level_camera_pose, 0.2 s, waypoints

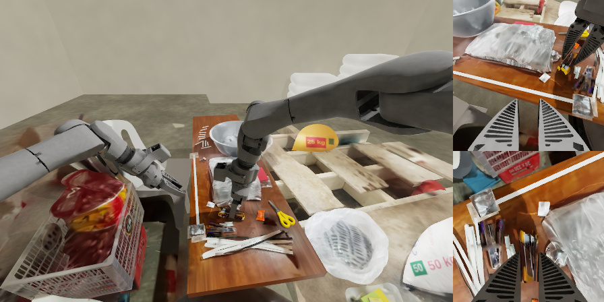R 27 571 467, -14 99 3, 25 0 97, 32. L -183 516 526, 52 82 24, 42 0 -91, 39. Base. Camera 601, 0 54 84, 100 0 0
R507643367486599503525500597032 L454629381552582524542500409039 B500500500

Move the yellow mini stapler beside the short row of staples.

R507644367486599504525500597026 L454629381552582524542500409040
